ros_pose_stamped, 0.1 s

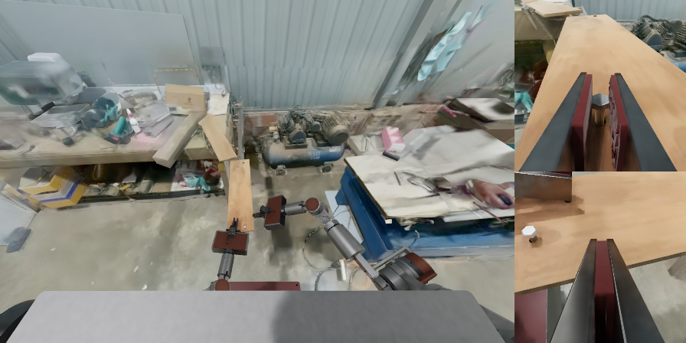R 483 0 837, 14 79 -59, 98 -18 0, 0. L 461 100 821, 98 -8 -19, -9 -100 -1, 9. Base. Camera 64 2 1640, 67 -1 -75, 0 -100 1
right_pose: {position: {x: 0.4833, y: 0.0002, z: 0.8367}, orientation: {x: -0.683, y: -0.573, z: -0.348, w: 0.289}}
right_gripper: {position: 0.0000}
left_pose: {position: {x: 0.4612, y: 0.1002, z: 0.8213}, orientation: {x: 0.770, y: -0.035, z: 0.636, w: 0.025}}
left_gripper: {position: 0.0090}
base: {forward: 0.0000, left: 0.0000, turn_left: 0.000}

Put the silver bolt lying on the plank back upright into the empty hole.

right_pose: {position: {x: 0.4834, y: 0.0001, z: 0.8366}, orientation: {x: -0.684, y: -0.573, z: -0.348, w: 0.288}}
left_pose: {position: {x: 0.4614, y: 0.1001, z: 0.8186}, orientation: {x: 0.770, y: -0.036, z: 0.636, w: 0.025}}
left_gripper: {position: 0.0000}
base: {forward: 0.0000, left: 0.0000, turn_left: 0.001}
